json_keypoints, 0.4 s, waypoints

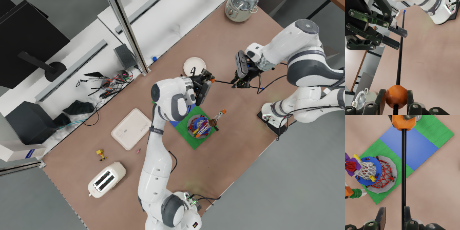R 384 -221 456, 4 30 -95, 75 -64 -17, 26. L 484 -133 476, -26 -81 -52, -33 58 -74, 28. Camera 409 205 1181, 10 -9 -99, -68 -74 0
{"right": {"points": [379.7, -257.5, 570.6, 367.4, -206.5, 460.3, 401.3, -235.7, 452.3]}, "left": {"points": [515.6, -34.9, 537.7, 476.4, -118.9, 457.8, 492.3, -146.5, 493.2]}}

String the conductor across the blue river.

{"right": {"points": [385.4, -268.9, 613.0, 361.6, -221.1, 502.2, 404.8, -251.6, 492.8]}, "left": {"points": [514.1, -31.8, 538.5, 478.8, -123.0, 468.2, 485.5, -134.7, 482.9]}}
